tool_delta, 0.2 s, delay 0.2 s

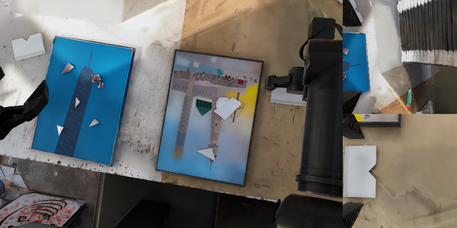R 235 840 119, -1 100 0, 99 1 -14, 103. L -380 621 135, 25 58 77, 96 -2 -29, 103. Camera 850, -10 99 7, 99 10 0

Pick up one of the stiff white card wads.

R501501516499500499500
